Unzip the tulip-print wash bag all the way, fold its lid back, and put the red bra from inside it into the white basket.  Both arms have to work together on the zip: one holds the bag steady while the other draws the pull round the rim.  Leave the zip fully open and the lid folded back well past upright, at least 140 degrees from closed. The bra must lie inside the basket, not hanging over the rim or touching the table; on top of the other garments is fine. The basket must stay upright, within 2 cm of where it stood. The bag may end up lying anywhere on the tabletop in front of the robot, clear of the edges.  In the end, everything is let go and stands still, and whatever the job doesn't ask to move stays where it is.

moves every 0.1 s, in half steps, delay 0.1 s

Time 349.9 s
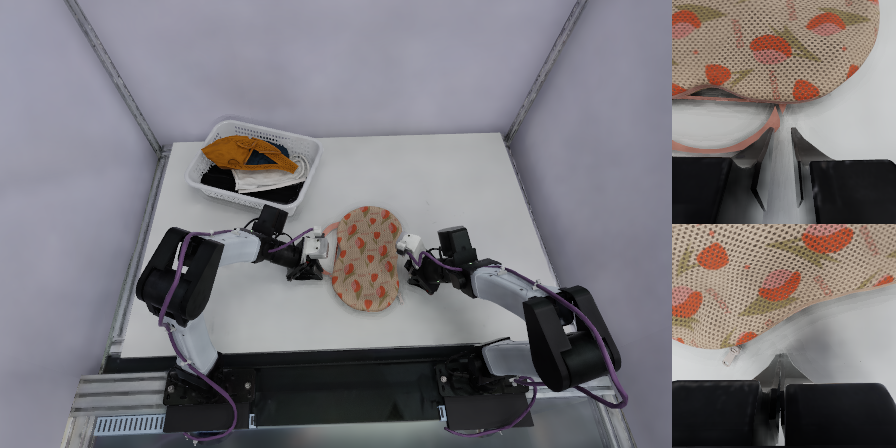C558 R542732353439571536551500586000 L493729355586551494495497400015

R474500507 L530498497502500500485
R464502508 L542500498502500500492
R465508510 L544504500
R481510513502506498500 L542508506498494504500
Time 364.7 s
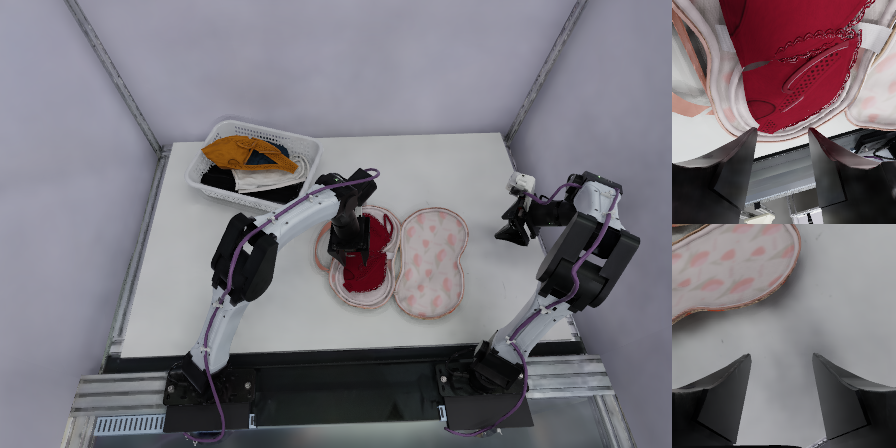C558 R599708380431560541550499587059 L515723363521598496597478491047

R498498498 L482508505500496508500
L482508505500496508500
L482508505500496508500
L482508505500496508500
L482508505500496508500
L482508505500496508500
L484508505498496508500
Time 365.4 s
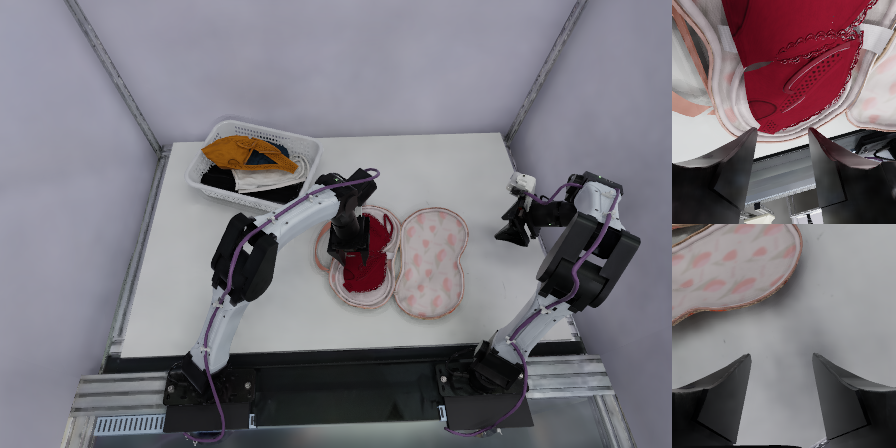C558 R599708379431560541550500586059 L514723363520598496597480491047

L488508503498496506500
L492506502
hold
hold
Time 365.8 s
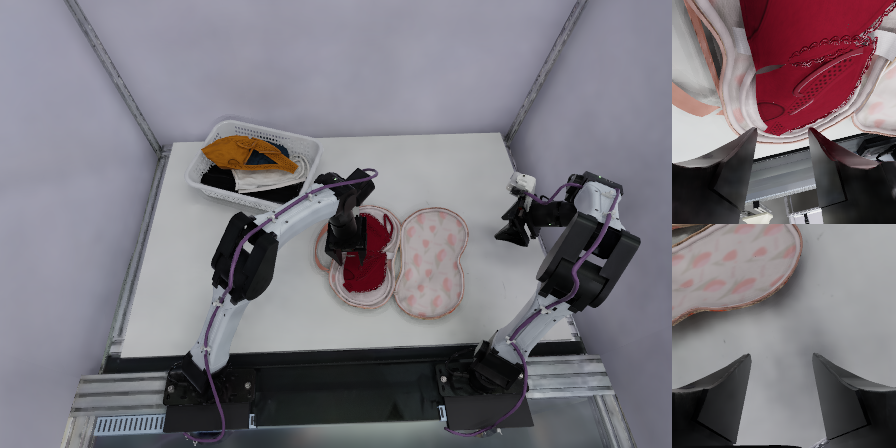C558 R599708379431560541550499586059 L513724364518598496598482493047

hold
L494512498
L490526496
L488540493
L488550493
L496548498
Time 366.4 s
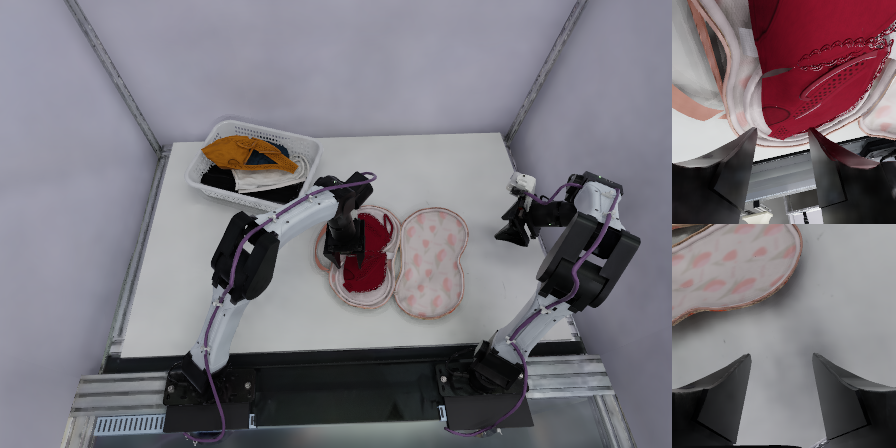C558 R599708379431560541550499586059 L510728362516599494598484494047

L502546504504502496500
L500544502504502498500
L494544498502502502500
L488542493498502506500
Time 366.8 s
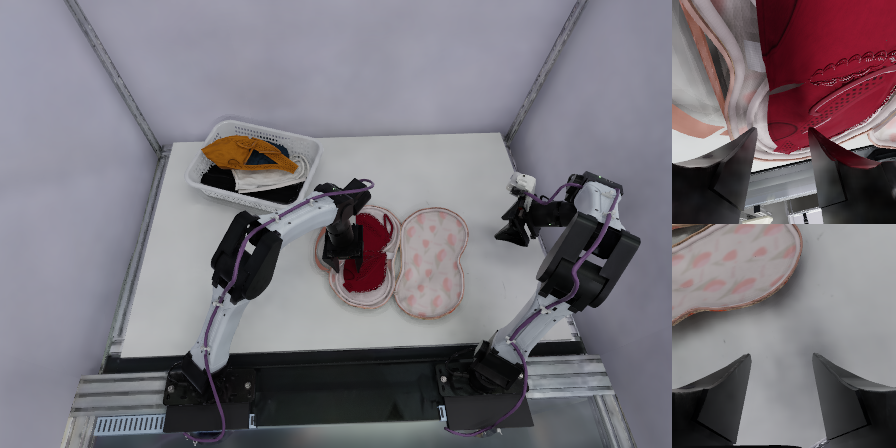C558 R599708379431560541550499586059 L510732363517598495598483493047

L490534494
L490532494498502506500
L486536491498502508500
L484540489496502508500
